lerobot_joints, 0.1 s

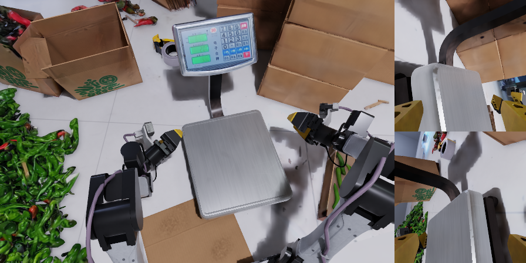R joints -47 120 67 -7 -65 8, 394 -389 157, 81 47 -36, -9 -51 -86, 79. L joints -6 135 57 62 51 -57, 475 8 130, 53 -83 -17, -22 -32 92, 68. Camera 97 23 896, 44 -11 -89, -28 -96 -2
{"right_j1.pos": -47.4, "right_j2.pos": 120.3, "right_j3.pos": 66.5, "right_j4.pos": -7.1, "right_j5.pos": -65.3, "right_j6.pos": 8.4, "right_grip.pos": 84, "left_j1.pos": -5.7, "left_j2.pos": 134.8, "left_j3.pos": 57.4, "left_j4.pos": 62.1, "left_j5.pos": 51.0, "left_j6.pos": -57.4, "left_grip.pos": 73}

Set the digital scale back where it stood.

{"right_j1.pos": -48.0, "right_j2.pos": 114.6, "right_j3.pos": 61.1, "right_j4.pos": -9.3, "right_j5.pos": -67.8, "right_j6.pos": 13.2, "right_grip.pos": 85, "left_j1.pos": -4.2, "left_j2.pos": 135.3, "left_j3.pos": 56.4, "left_j4.pos": 55.9, "left_j5.pos": 49.0, "left_j6.pos": -59.8, "left_grip.pos": 72}
